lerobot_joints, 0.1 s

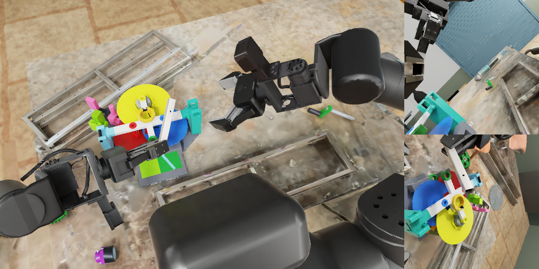R joints -70 -80 51 -137 -99 47 0, 389 -123 326, 44 69 -57, 84 -54 0, 106. L joints 78 109 66 -132 -62 -9 16, 346 20 293, 17 -97 -17, 69 25 -68, 15. Camera 12 44 877, 48 -18 -86, -35 -94 0
{"right_j1.pos": -69.7, "right_j2.pos": -80.2, "right_j3.pos": 50.7, "right_j4.pos": -137.3, "right_j5.pos": -98.7, "right_j6.pos": 47.4, "right_j7.pos": 0.2, "right_grip.pos": 99, "left_j1.pos": 78.4, "left_j2.pos": 108.9, "left_j3.pos": 65.8, "left_j4.pos": -132.0, "left_j5.pos": -62.0, "left_j6.pos": -9.3, "left_j7.pos": 15.8, "left_grip.pos": 14}

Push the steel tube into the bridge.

{"right_j1.pos": -69.8, "right_j2.pos": -80.1, "right_j3.pos": 50.7, "right_j4.pos": -137.3, "right_j5.pos": -98.8, "right_j6.pos": 47.4, "right_j7.pos": 0.1, "right_grip.pos": 100, "left_j1.pos": 82.4, "left_j2.pos": 110.2, "left_j3.pos": 64.9, "left_j4.pos": -136.3, "left_j5.pos": -56.5, "left_j6.pos": -1.7, "left_j7.pos": 11.4, "left_grip.pos": 0}
